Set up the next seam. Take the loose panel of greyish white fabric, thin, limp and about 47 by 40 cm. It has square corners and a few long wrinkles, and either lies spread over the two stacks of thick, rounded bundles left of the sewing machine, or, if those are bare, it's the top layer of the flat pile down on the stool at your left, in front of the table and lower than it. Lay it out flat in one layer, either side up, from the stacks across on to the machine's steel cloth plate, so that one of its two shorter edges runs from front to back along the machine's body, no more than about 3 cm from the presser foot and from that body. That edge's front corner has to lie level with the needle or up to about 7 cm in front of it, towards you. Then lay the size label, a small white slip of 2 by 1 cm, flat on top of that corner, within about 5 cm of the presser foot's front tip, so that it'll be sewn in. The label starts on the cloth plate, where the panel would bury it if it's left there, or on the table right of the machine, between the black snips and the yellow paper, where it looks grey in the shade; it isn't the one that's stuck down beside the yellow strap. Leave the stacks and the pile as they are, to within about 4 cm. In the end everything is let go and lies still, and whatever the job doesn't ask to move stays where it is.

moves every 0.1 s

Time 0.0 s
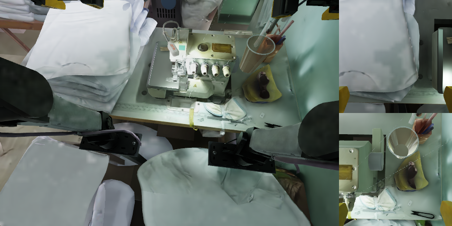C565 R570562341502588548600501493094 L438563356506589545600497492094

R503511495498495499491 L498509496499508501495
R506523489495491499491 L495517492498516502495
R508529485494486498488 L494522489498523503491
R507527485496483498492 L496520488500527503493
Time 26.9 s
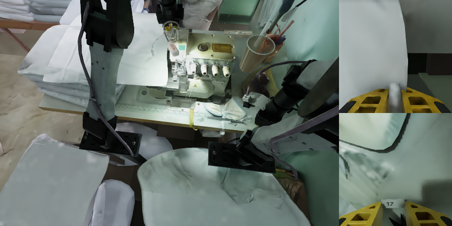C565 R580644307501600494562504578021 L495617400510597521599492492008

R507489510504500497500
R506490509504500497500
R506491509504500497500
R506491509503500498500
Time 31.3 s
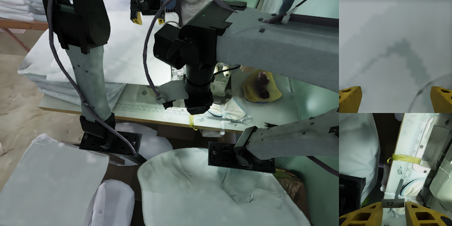C565 R512606304504600499485501599021 L471605396500597524600500498068

R460506500500495498500 L451472496506500501506
R460505503500495497500 L452473495506500500506
R460506504501494496500 L453475494506501500500
R473505503501496497500 L469478495505502499500
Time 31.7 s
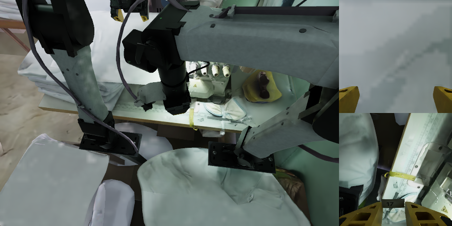C565 R499607304507600499479502598021 L456601395497596526600502502073

R473505506501495497500 L470478494505502499506
R468504511502494496500 L466479493505502498506
R460506514502492495500 L460478491505502498500
R473508509501493494500 L467478493506502498500
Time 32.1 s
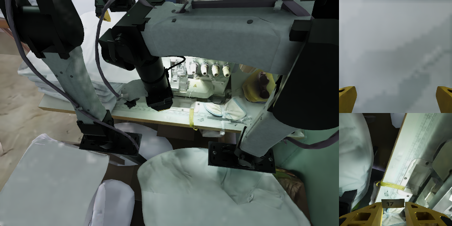C565 R488607308509600501475501597021 L444599393497596527600502504079

R483508512501493494500 L469478493506502498506
R489506515501492494500 L468479492506503498506
R487507520502490494500 L463479491505503498500
R492508516501492494500 L470480493505502498500
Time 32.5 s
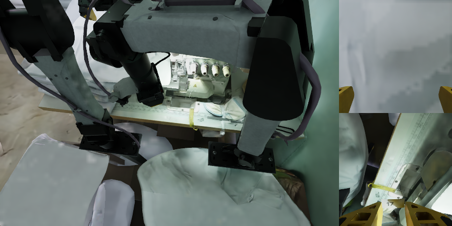C565 R483607312513599503469501595021 L433596392497596529600502506084

R499510524502492493500 L485482495505503499500
R505510535502493491500 L498483496504504498500
R508510542502494491500 L502484496504504498500
R511512541502494492500 L502484497505503498500
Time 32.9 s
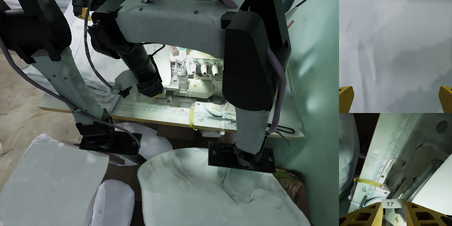C565 R484609322519598506466501594021 L430596391497596529600502505084

R512512535501494493500 L501484497505502498500
R511511530501494494500 L501484496504502498500
R507510521500495495500 L502486497504502499500
R508511516500496496500 L501493498
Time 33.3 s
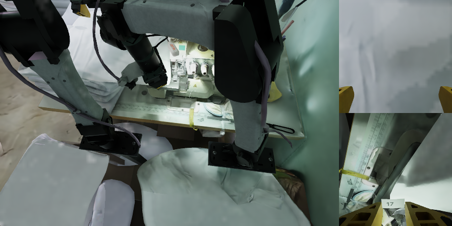C565 R487610330522597508463501593021 L431592391498594533600501503084

R508511514499497497500
R509512514499497498500 L499502499
R509512513499498497500 L499502500
R508513510499497497500 L499502501
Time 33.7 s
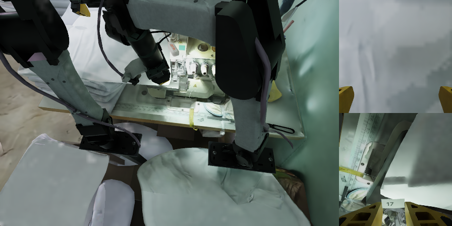C565 R488610334522597509463500593021 L431592390499594534600500502084

R508513507498498497500 L499501501
R507516505498498497500 L499501500
R506519502498498496500 L499501500
R506521500497498496500 L499501500
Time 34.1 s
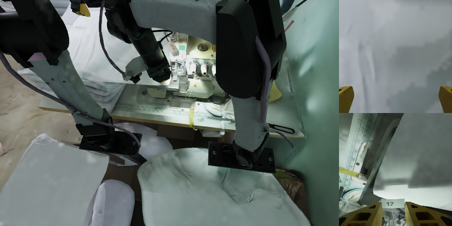C565 R488611336520597510462498593021 L431592390499594534600500502084

R507520499497498495500
R507518499497498495500
R507517499497499495500
R507517498497499495500
R507517498497499495500
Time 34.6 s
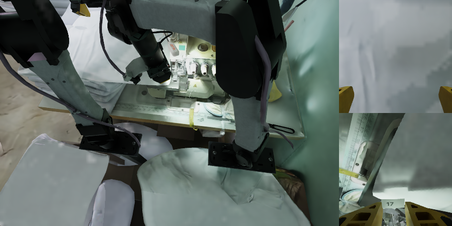C565 R489612336521597510462499592021 L431592390499594534600500502084

R507516498497499495500
R506513499497499496500
R504507500
R502503501
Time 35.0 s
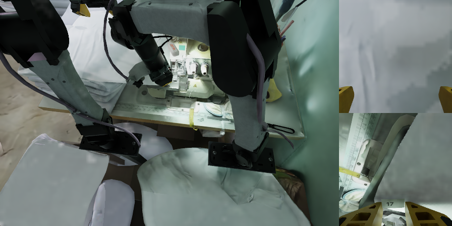C565 R490615335524597507461503592021 L431592390499594534600500502084

hold
hold
hold
R500500500500500500514
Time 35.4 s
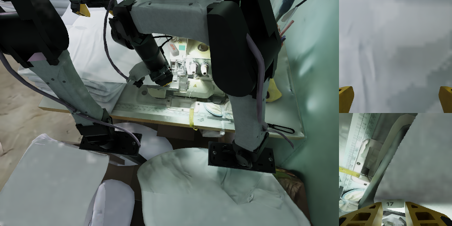C565 R490615335525597507461503592024 L431592390499594534600500502084

R500500500500500500505
hold
R500500500500500500495
hold
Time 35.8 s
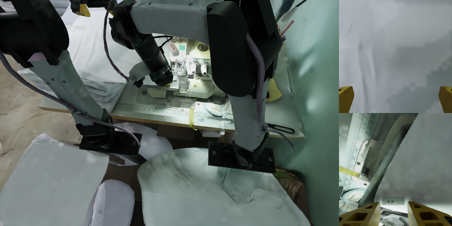C565 R490615335525597507461503592026 L431592390499594534600500502084

hold
hold
R500500500500500500504
hold
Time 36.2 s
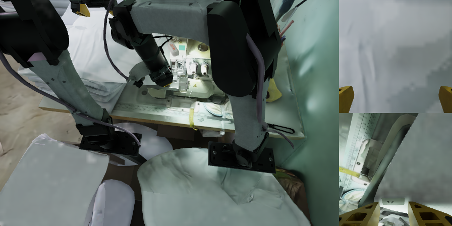C565 R490615335525597507461503592028 L431592390499594534600500502084

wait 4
R499496499
R498492499
R491488495500501502500
R485484491500501503500
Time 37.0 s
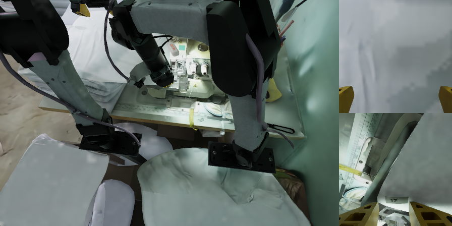C565 R491615335526596506461505592029 L431592390499594534600500502084

R475483482501502505500
R467484471501503506500
R470488472500503506500
R478489467499505508505
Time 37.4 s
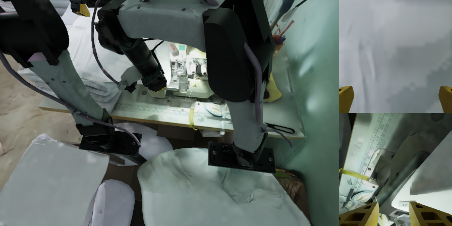C565 R485612328525597507461503592030 L431592390499594534600500502084

R487489462498506509505
R491488455498506510500
R497483452498507513500
R503481452498509516500
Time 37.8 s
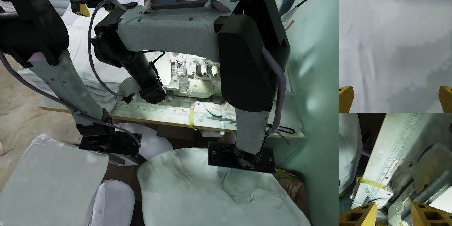C565 R485613318521598505464503593034 L431592390499594534600500502084

R504482463497508513500
R514485470497508511500
R523489475497508510500
R532489475497508510500
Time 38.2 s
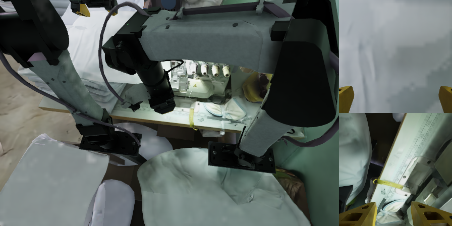C565 R493611308513599501471502596034 L431592390499594534600500502084

R533486481498508511506
R535487487498509510506
R537490490498509509500
R538492493498508507512
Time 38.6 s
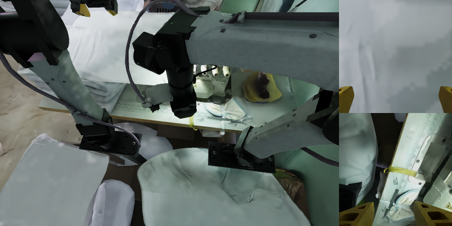C565 R506609305507600500481502598042 L431592390499594534600500502084

R538492496499507506512
R536492498499505505506
R537493499499504504512
R538494500499504503512
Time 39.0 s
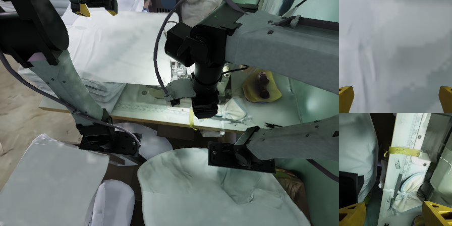C565 R520607307504600500491501600059 L431592390499594534600500502084

R536494500499503503506
R524495499499501503500
R519495499500499504513
R518496498500499503513
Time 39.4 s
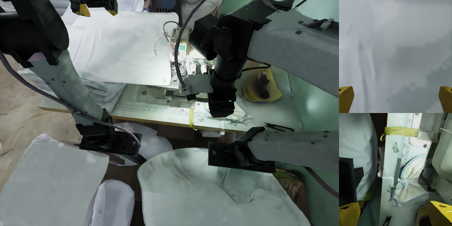C565 R530607309503600499497501600071 L431592390499594534600500502084

R518495497500500503506
R514495497500499503500
R511496497499499503500
R508497496499499503500
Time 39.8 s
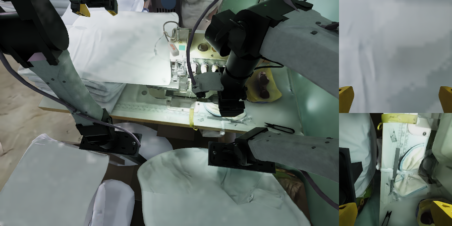C565 R536607309503600499499501600074 L431592390499594534600500502084

R507497496500499503500
R506496496500499503500
R506496496500500503500
R505496496
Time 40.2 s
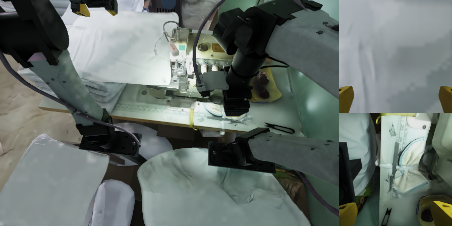C565 R539606310503600499500501600074 L431592390499594534600500502084

R502496495500499503500
R499496495500499503500
R498497495500499503500
R498497495500500503500
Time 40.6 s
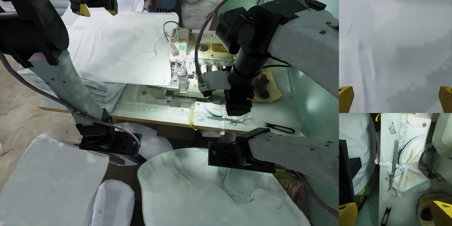C565 R539606310503600499499501600074 L431592390499594534600500502084

R498497495500500503500
R497497495500500503500
R497497496
R498499497
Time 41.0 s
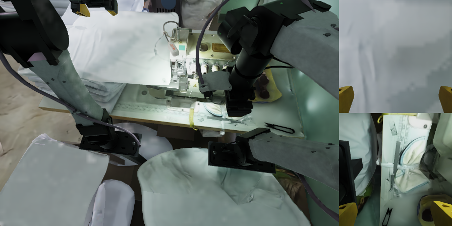C565 R539606309501600499499501600074 L431592390499594534600500502084

R498499499
hold
hold
hold
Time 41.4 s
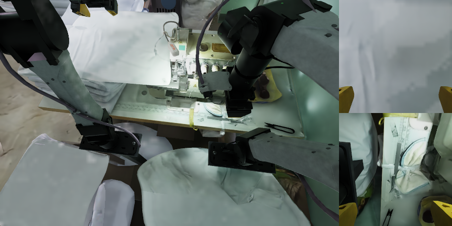C565 R539606309500600499499501600074 L431592390499594534600500502084

hold
hold
hold
hold
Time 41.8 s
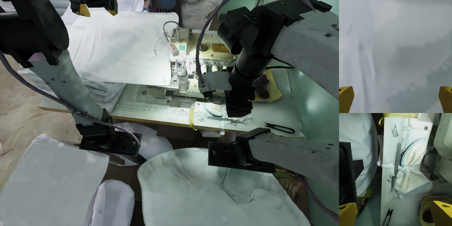C565 R539606309500600498499502600074 L431592390499594534600500502084

hold
hold
hold
hold
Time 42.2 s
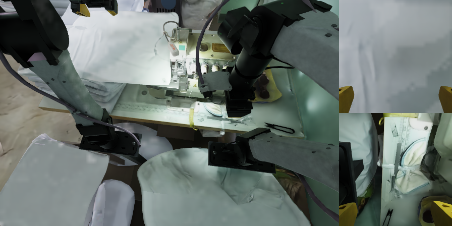C565 R539606309500600498499502600074 L431592390499594534600500502084

hold
hold
hold
hold
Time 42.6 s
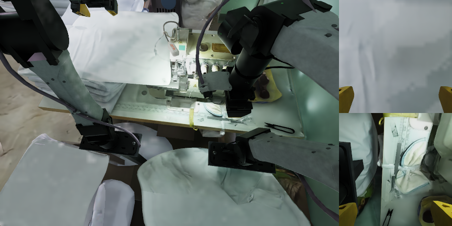C565 R539606309500600498499502600074 L431592390499594534600500502084

done
